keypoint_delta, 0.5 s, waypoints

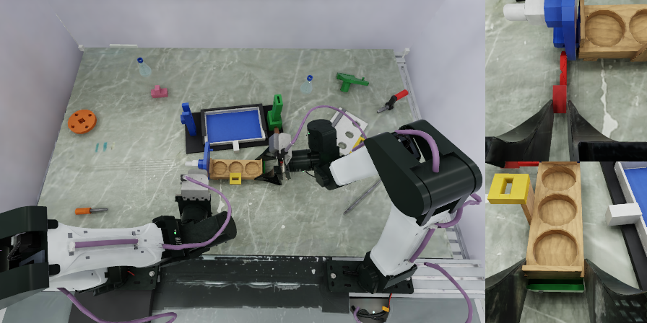R 44 696 274, -97 25 1, 1 -1 100, 52. L -111 692 195, 0 50 87, 100 2 -1, 13. Camera 720, 0 92 39, 100 0 0

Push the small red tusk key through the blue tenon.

R500500500501500541500501460 L504497504487500500513501499
